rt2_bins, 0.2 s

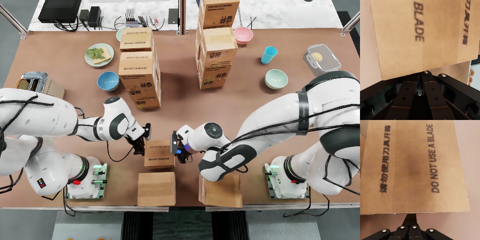R 72 44 79, -9 41 -91, 100 1 -9, 0. L 79 219 77, -46 -22 -86, -88 0 47, 1. Camera -96 15 1025, 36 1 -93, 0 -100 -1

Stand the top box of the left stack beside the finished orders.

0 128 111 135 126 128 128 255 127 144 135 129 128 127 255
